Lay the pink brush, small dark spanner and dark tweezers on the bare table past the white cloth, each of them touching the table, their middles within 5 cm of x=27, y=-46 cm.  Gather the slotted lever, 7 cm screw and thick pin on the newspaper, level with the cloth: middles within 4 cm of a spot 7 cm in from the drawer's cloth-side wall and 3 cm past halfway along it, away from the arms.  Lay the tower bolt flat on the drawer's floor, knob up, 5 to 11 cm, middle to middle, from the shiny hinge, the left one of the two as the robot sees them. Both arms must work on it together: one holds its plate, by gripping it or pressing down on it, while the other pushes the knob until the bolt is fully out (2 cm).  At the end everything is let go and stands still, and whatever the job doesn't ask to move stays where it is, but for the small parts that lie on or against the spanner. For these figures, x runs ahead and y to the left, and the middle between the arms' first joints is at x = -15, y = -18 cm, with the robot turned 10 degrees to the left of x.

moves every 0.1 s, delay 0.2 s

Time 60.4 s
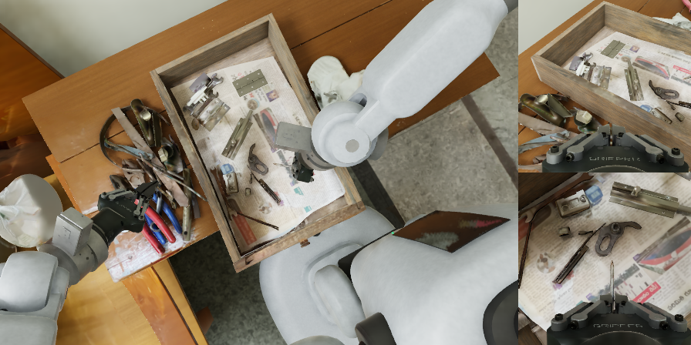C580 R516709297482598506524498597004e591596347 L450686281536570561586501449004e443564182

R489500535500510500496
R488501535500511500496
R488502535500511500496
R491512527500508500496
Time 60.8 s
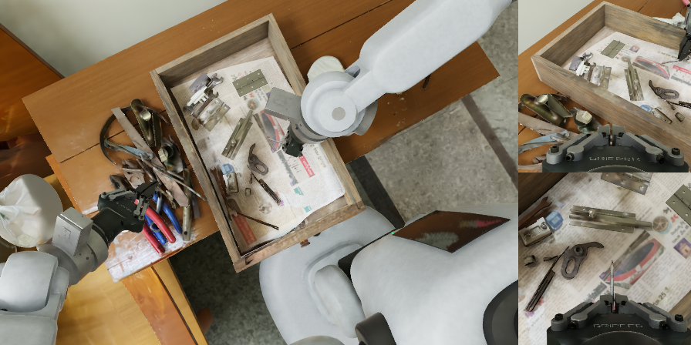C580 R513708310483598509537498593004e595596348 L450686281536570561586501449004e443564182

R495519518500506500496
R499520510499504500496
R499516505
R500515502
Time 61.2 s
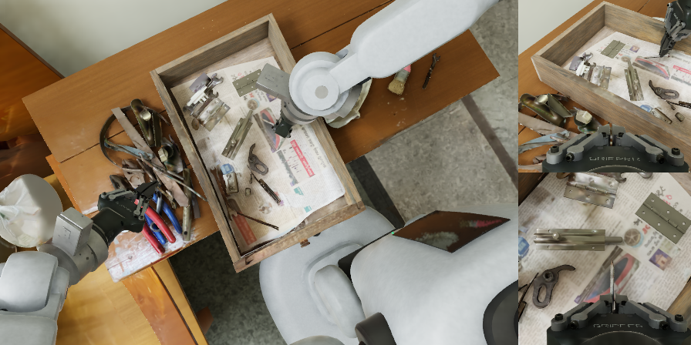C580 R510713320483598511547498588004e595599348 L450686281536570561586501449004e443564182

R501510501
R501507499
R500506500
R501505499500500499514
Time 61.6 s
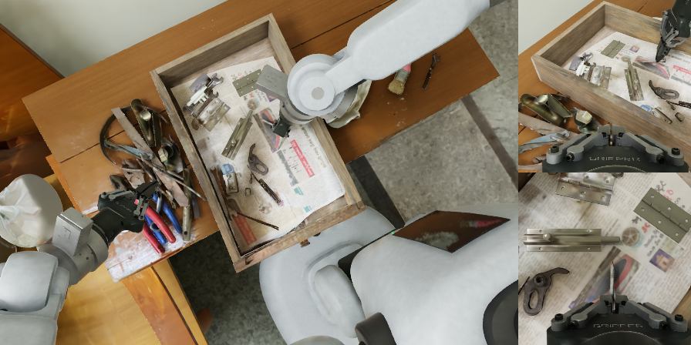C580 R510717321483598510548499588004e595602348 L450686281536570561586501449004e443564182

R501502499500500499507
R500499500500500500505
R501498501
R501493501
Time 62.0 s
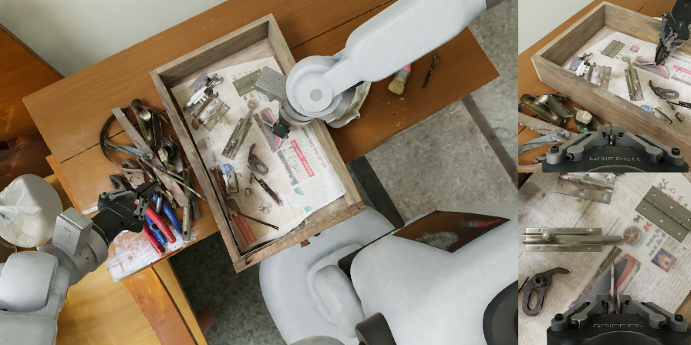C580 R509718320484598510548499588012e594603348 L450686281536570561586501449004e443564182

R500488500
R499491500
R500496500
hold
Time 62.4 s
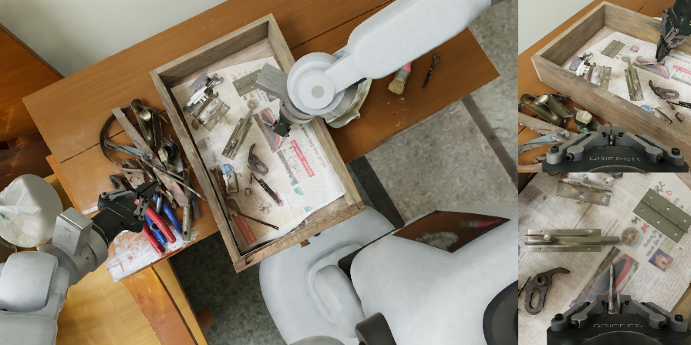C580 R510716321484598510548499588012e595601348 L450686281536570561586501449004e443564182

hold
hold
R497486495501501501510
R493472489502503503510
R485476481503504505508
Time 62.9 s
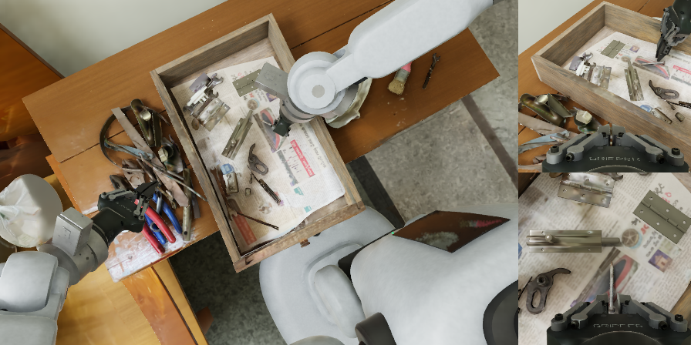C580 R510714320484598510548499587013e595601348 L450686281536570561586501449004e443564182

R483489475503505505500e488518498
R483498470502504504500e485531498
R483501468501504505500
R489501480501502503500
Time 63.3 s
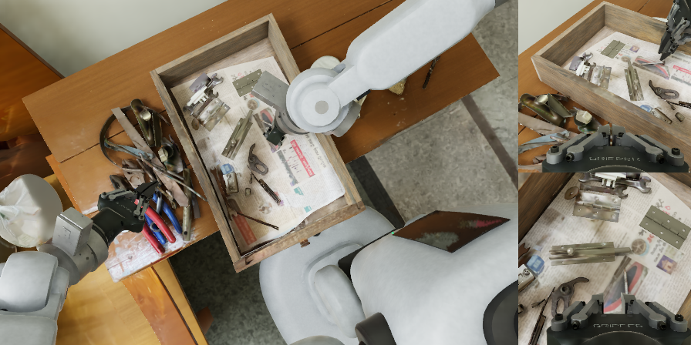C580 R505707314479596517555497583021e592601347 L450686281536570561586501449004e443564182

R492503483501502502500e490521496
R489504485502504503500e489524495
R489505480500503503500
R494502488
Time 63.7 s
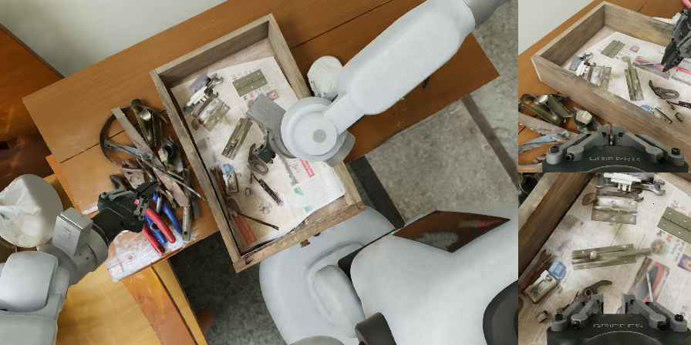C580 R500707307475595521559498580021e587609346 L450686281536570561586501449004e443564182

R497505494501501501500
R497509497
R499511495
R499509497e499511498
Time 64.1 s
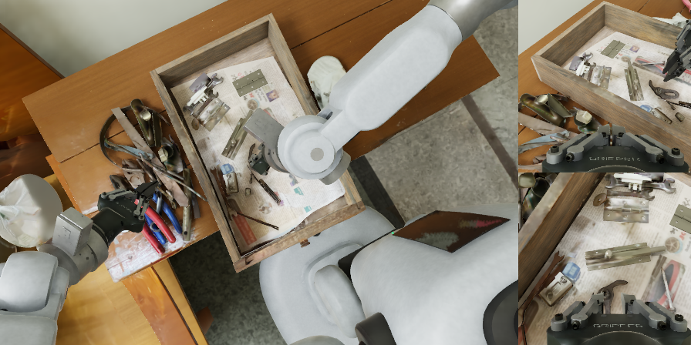C580 R497709303473594522561499579021e583614344 L450686281536570561586501449004e443564182

R498507497500500501500e500511498
R498506497
R499506498500501501500
R499507497
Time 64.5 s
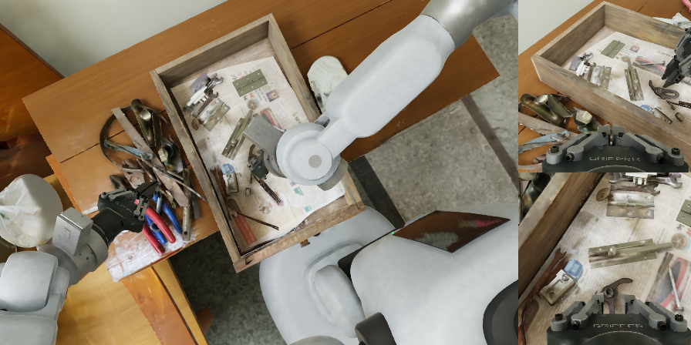C580 R497712302473594523562499579021e582617343 L450686281536570561586501449004e443564182

R500506497
R499503498
hold
hold
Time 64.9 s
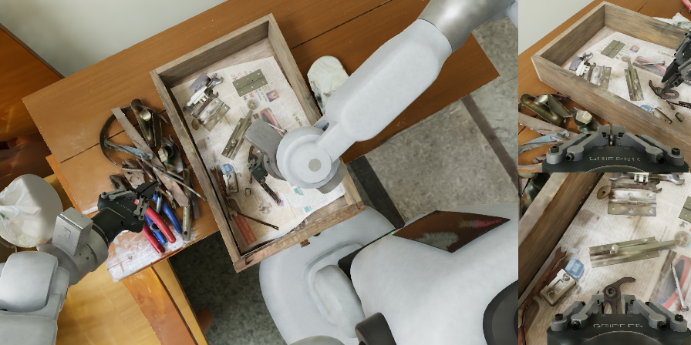C580 R497714301473593523562499578021e581619343 L450686281536570561586501449004e443564182

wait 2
R499504500
R498507500501501500500
R499506500
R500505500
R501505501
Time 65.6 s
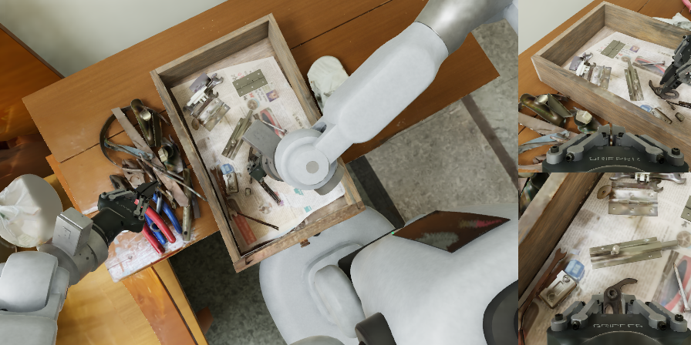C580 R496715301472593524563499578021e581620342 L450686281536570561586501449004e443564182

R501505500
R500504500
R500503500e503509499
R500503500500500500478e503509499
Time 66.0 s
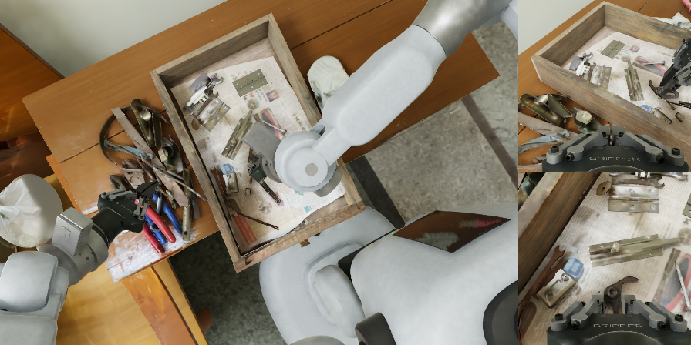C580 R496717301473593524563498578021e580621342 L450686281536570561586501449004e443564182

R500502500499500500478
R499501501500500500487
R500501501500500500489
R500501501500500500489
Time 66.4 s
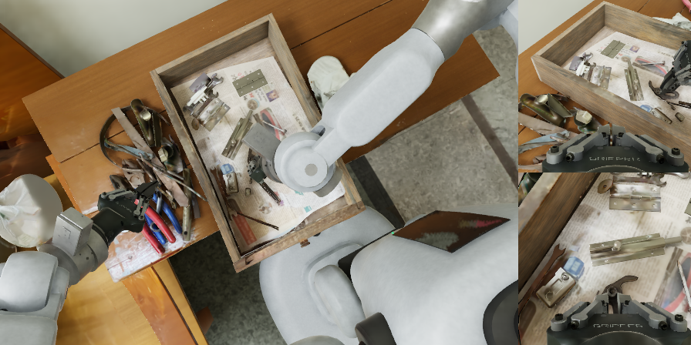C580 R496718301473593524563499578011e581623342 L450686281536570561586501449004e443564182

R501501501500500500489
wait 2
R501494501
R501486501
R503475507500496500490
R505469514500491500490
R508477523500487501490
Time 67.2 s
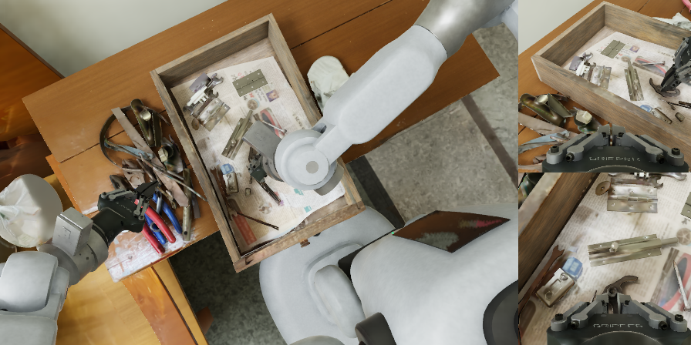C580 R497715301473594523562498579011e583621343 L450686281536570561586501449004e443564182

R511488526500484501490
R516496530501484500490e541488510
R516498532501485500490e539485508
R516499531500486500490
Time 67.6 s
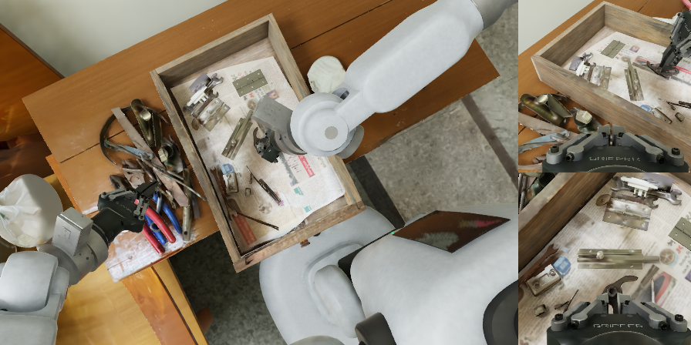C580 R500708310469593517544499590011e595612347 L450686281536570561586501449004e443564182

R516498533501485500490
R516500532501484500490e527474502
R515502530500484500490e519468500
R513509526501488499490
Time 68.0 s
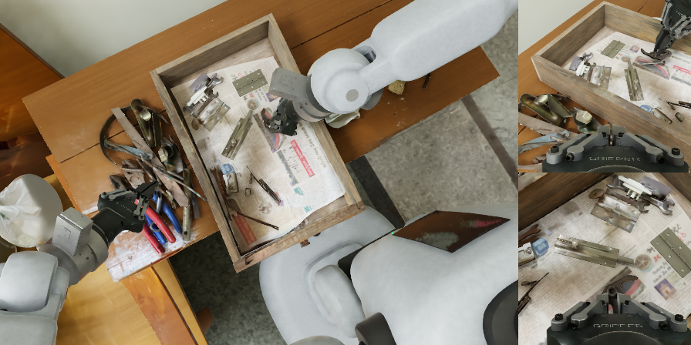C580 R506708321465593509521499598011e608607349 L450686281536570561586501449004e443564182

R510515521501494499490
R506515511500496500490
R503513506e489485499
R501512503e483481499
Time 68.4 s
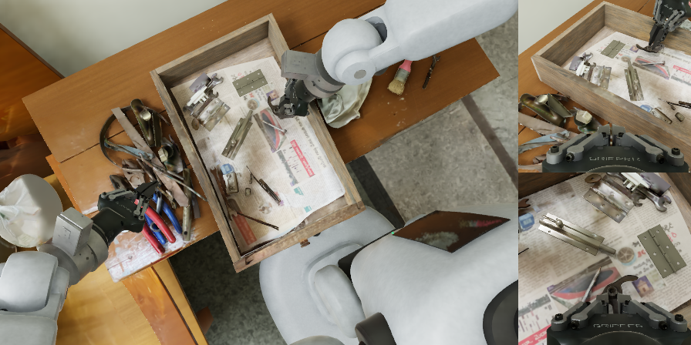C580 R510713329464593503505498600011e613600349 L450686281536570561586501449004e443564182

R500507503
R500505502
R498503500e485485498
R499502500500500500514e482478496
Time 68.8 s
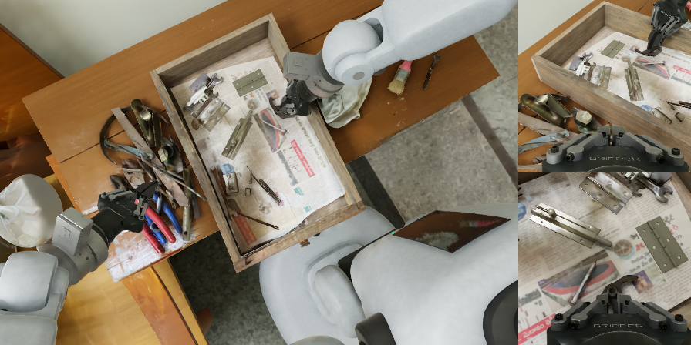C580 R511717331464593503505499600011e609596349 L450686281536570561586501449004e443564182

R500499502501499499512
R500497502501500500509
R499496500e489483496
R499492500e488477494
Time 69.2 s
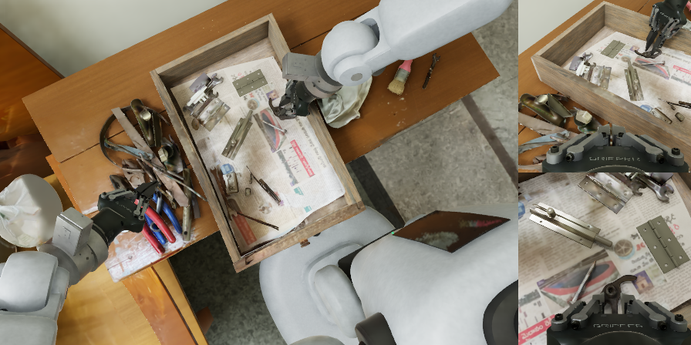C580 R510718330464593503505499600021e605591348 L450686281536570561586501449004e443564182

R500487501
R500491500
R499496499
R499498499
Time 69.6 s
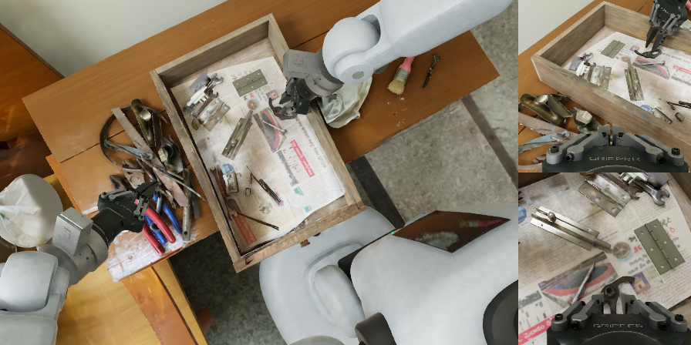C580 R510715331464593504505498600021e602585347 L450686281536570561586501449004e443564182

R499498499
R499498499
R499499499
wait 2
R498489490500497500540
R498479481500494500540
R496483472500488501540
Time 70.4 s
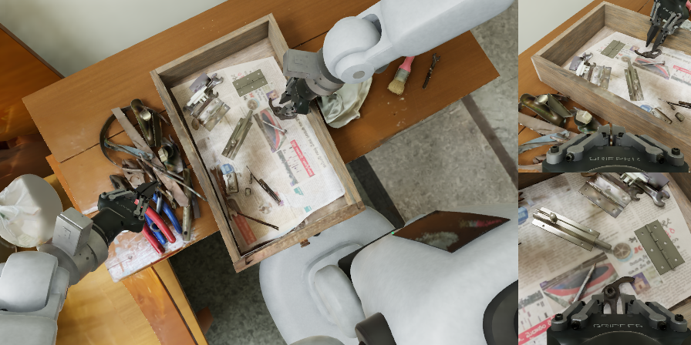C580 R511714330464593503504498600027e602584347 L450686281536570561586501449004e443564182

R497493469500484501528e484483493
R499499467500484500516e480486493
R500500470501485499507
R499502468500486499500
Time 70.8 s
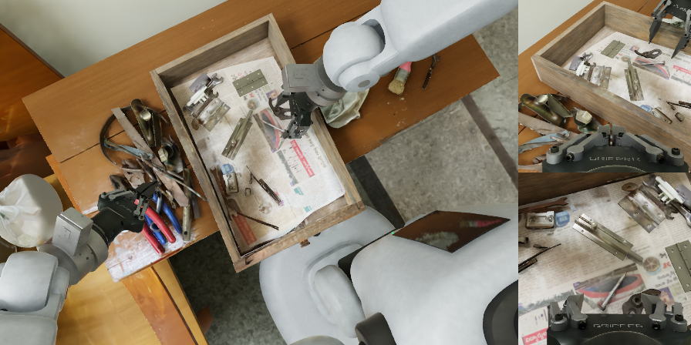C580 R509708319463593497487499599074e599579345 L450686281536570561586501449004e443564182

R498501467500487500500
R498500466500487500500
R498500465499486500500
R497501466499485500500
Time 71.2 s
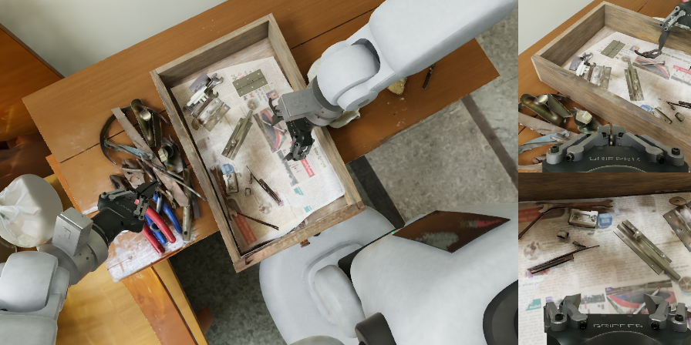C580 R508709306465593490468498595078e593577343 L450686281536570561586501449004e443564182

R497501468500486501500
R498501480500492501500e494507500
R500503482499492500500e495510502
R499504481499491500500
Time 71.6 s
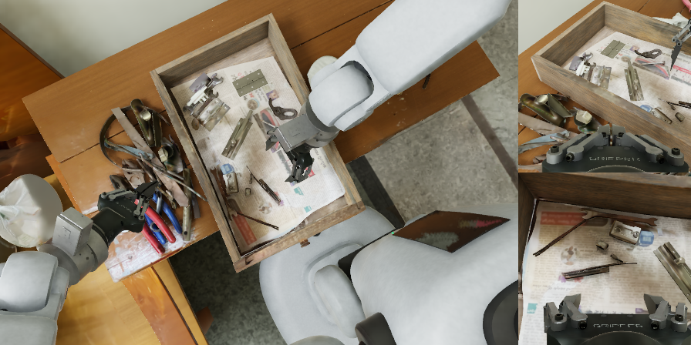C580 R506709293467593483451498587078e586577341 L450686281536570561586501449004e443564182

R498504481500491500500
R498503489500495500500
R498506494e498511503
R499508496500498500500e499514504
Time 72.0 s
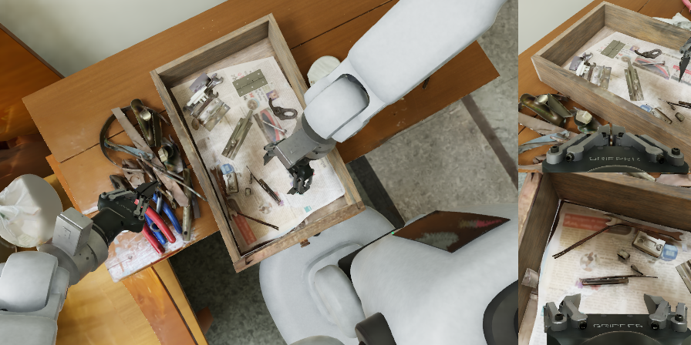C580 R506710286469593479441499581078e583580341 L450686281536570561586501449004e443564182

R499509495
R499507497
R499507497500498500500
R499506498
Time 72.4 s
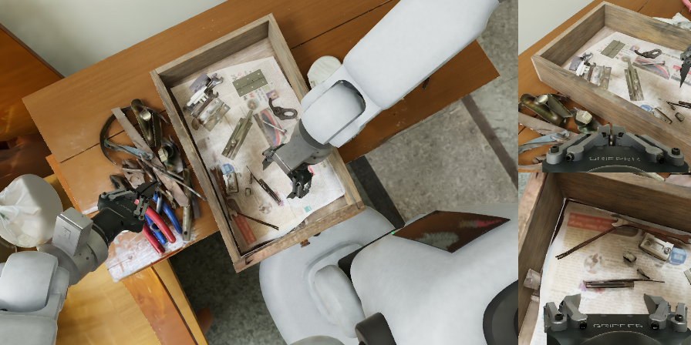C580 R506713284470593478439499580078e582583342 L450686281536570561586501449004e443564182

R500507498e500510502
R500507498500499500500e501511503
R499505498
R499502499
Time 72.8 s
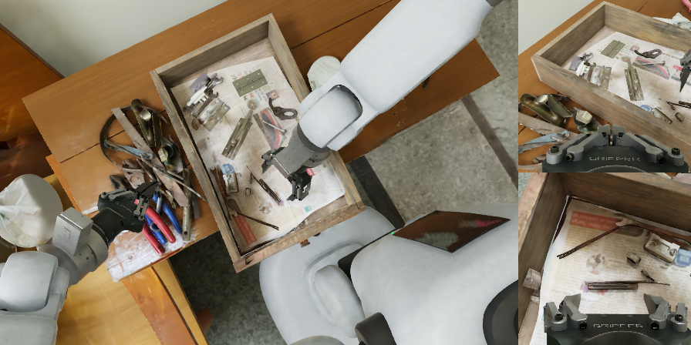C580 R506715283471593478438499578078e581585342 L450686281536570561586501449004e443564182

hold
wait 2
R498502500
R497503499
R496504498
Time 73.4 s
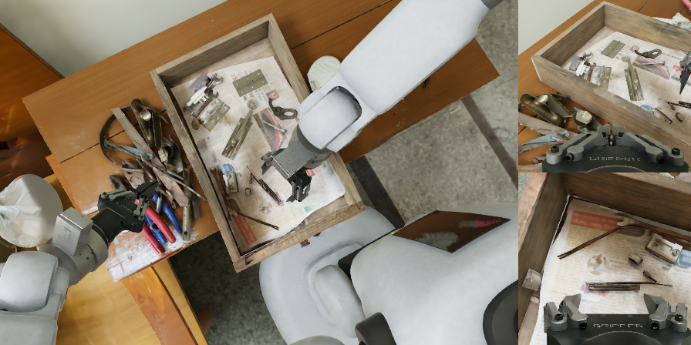C580 R506716283470593477437499578078e581587342 L450686281536570561586501449004e443564182

R497503498
R498504498500501500500
R498505498
R498505498
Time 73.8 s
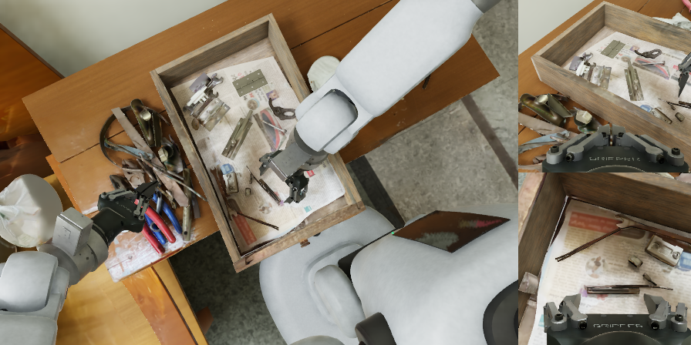C580 R504717282470593478438499578078e580588342 L450686281536570561586501449004e443564182

R499504499e501509502
R499504500e502509503
R499504499
R499504500
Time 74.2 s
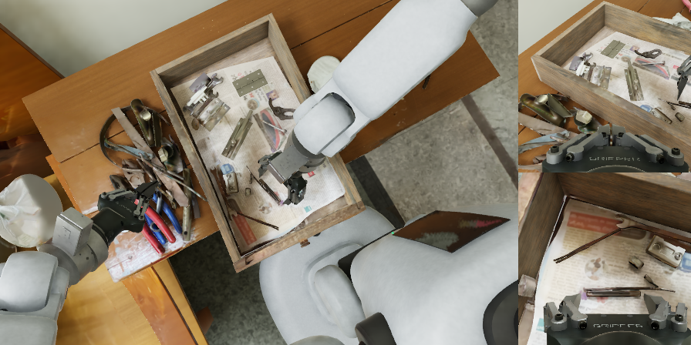C580 R504719282470593478438499578078e579591342 L450686281536570561586501449004e443564182

R500505500
R501506501
R501506501
R500500500
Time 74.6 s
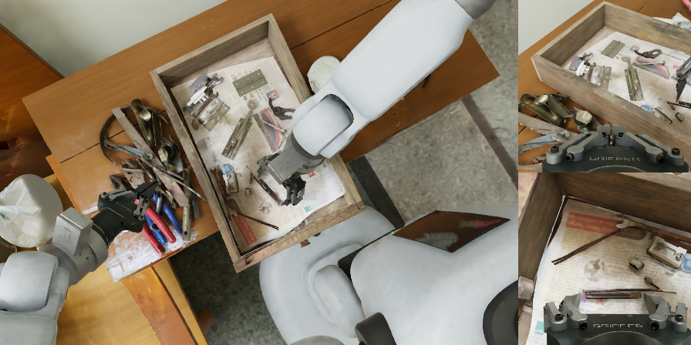C580 R503720281470593477438499578078e579593342 L450686281536570561586501449004e443564182

hold
hold
hold
R500501500500500500460
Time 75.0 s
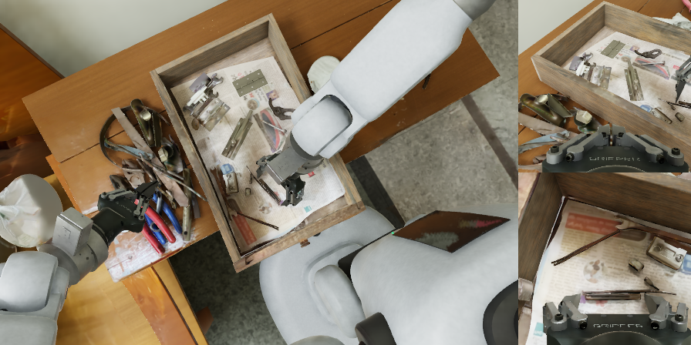C580 R503720281470593478438499578079e579593342 L450686281536570561586501449004e443564182

R500501501500500501460
R502502502500500500460
R503502502500500500460
R503502502500500499460
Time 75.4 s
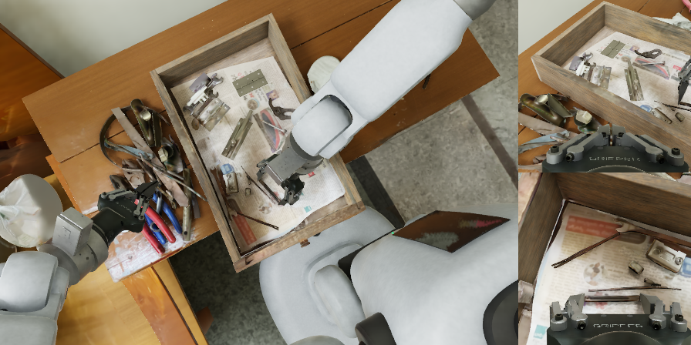C580 R502719281469592477438499578068e579593342 L450686281536570561586501449004e443564182

R503502502500500499460
R503502502
R502502502
R502502502
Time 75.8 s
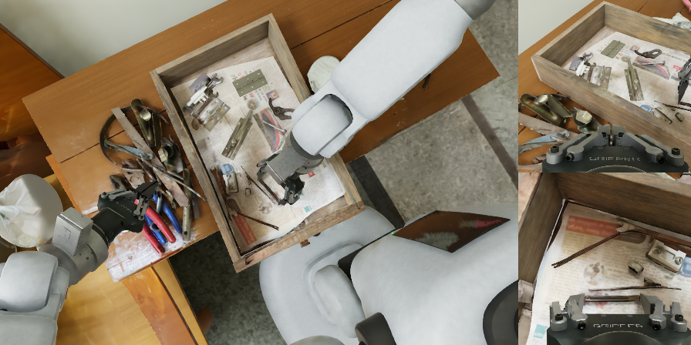C580 R502719281469592477438499578068e579592342 L450686281536570561586501449004e443564182

R502501502
R502501502
R502502502
R502494502
R502487502
R501475507501498500490
R500467513501496499490
R499475524503493498490
R498487531504490498490
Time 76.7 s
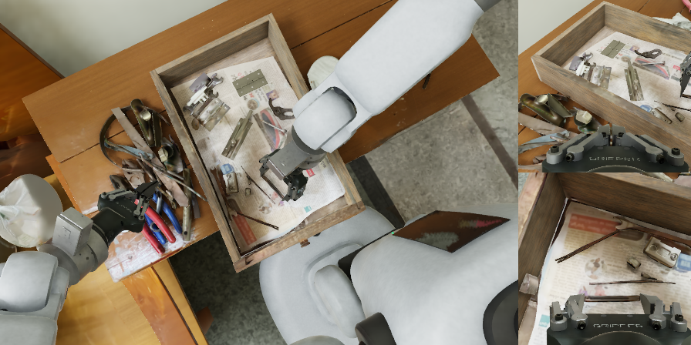C580 R504714283472593477436500577068e581587342 L450686281536570561586501449004e443564182

R499495535504491498490
R500497536504492498490
R501498536504492497490e504497501
R501499535504492497490e505502503
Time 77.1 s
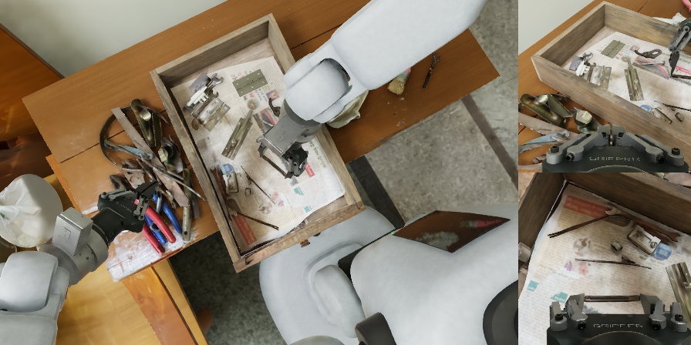C580 R505709295478595478427499568068e582578340 L450686281536570561586501449004e443564182

R499498533503493498490
R500498533503492498490
R501501535505491498490e504506503
R501504535505491498490e505513506
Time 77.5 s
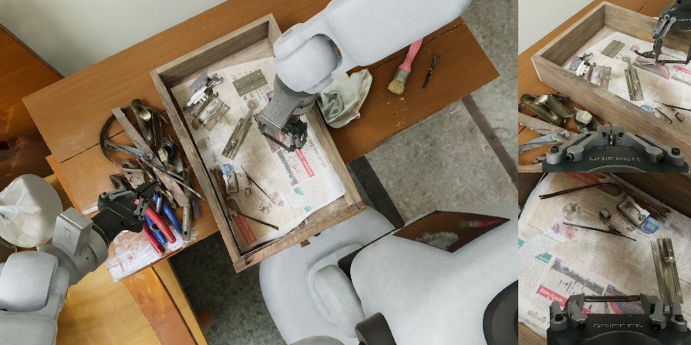C580 R506709308485597481419499559068e583578340 L450686281536570561586501449004e443564182

R499502517501496499490
R497509510501498500490
R499516507501497500490e502522507
R501517507501497499490e505526509
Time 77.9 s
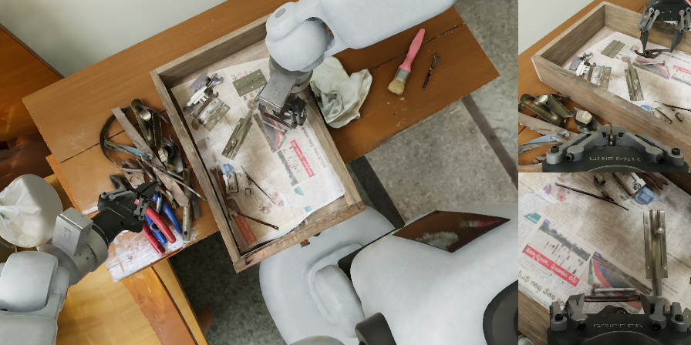C580 R507711319489598486414498551068e583581341 L450686281536570561586501449004e443564182

R499512501
R497510499
R498507499
R499505499e507515505
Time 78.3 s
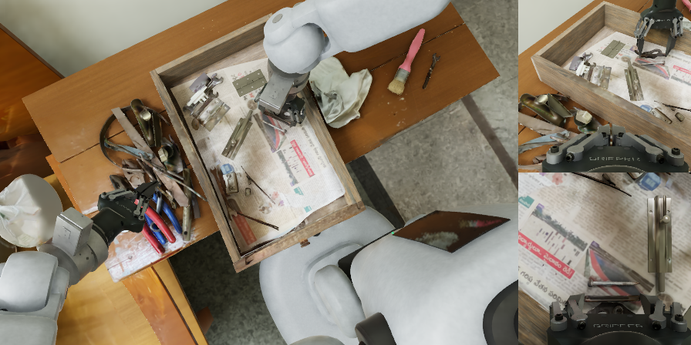C580 R507717322491599487412498548068e584588343 L450686281536570561586501449004e443564182

R499504499e509517506
R498501496498500501514
R498498497499500501507
R498497499499500501505
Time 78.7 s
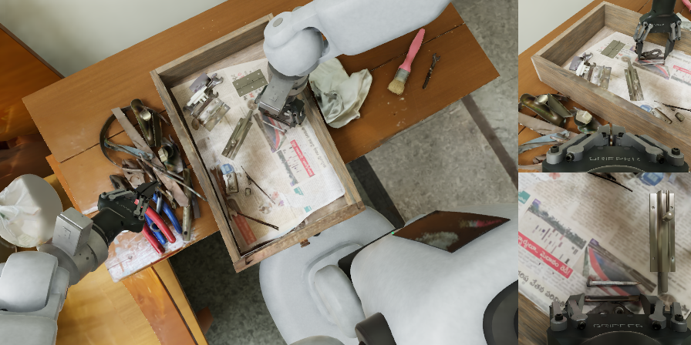C580 R507720322491599487412498548069e585592345 L450686281536570561586501449004e443564182

R498496499
R498491499e507504503
R498486499e509502503
R498490497
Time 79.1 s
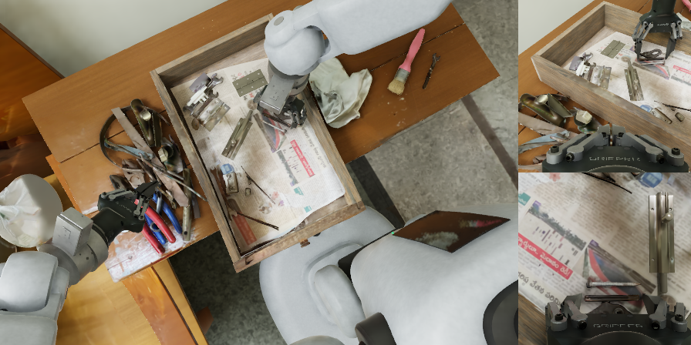C580 R507719322490599487412498548075e586593345 L450686281536570561586501449004e443564182

R499496497
R499498498
R499498499
R499498499
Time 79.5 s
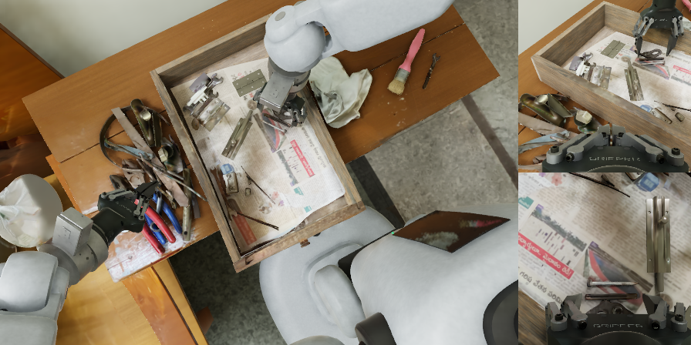C580 R507716322490599486412498548075e588593346 L450686281536570561586501449004e443564182

R499498499
R499498499
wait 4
R498486491499505500460
R496473482499510501460
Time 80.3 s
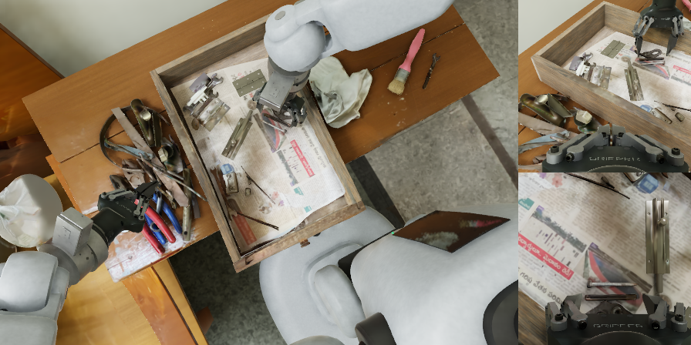C580 R507716322490598486412498548075e589593346 L450686281536570561586501449004e443564182

R492477478498514503460
R493490477497516503476
R495498473497518502487
R493499468497518503495
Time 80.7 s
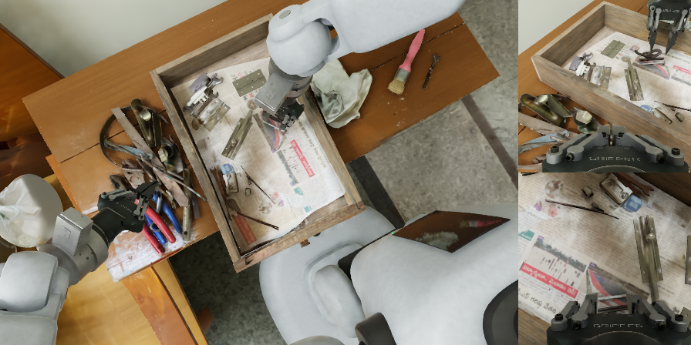C580 R505708316486598486422497562030e591591346 L450686281536570561586501449004e443564182

R495501470499517502500
R497503471499517501500e479476489
R497503470499517502500e483488492
R496502470499517502500
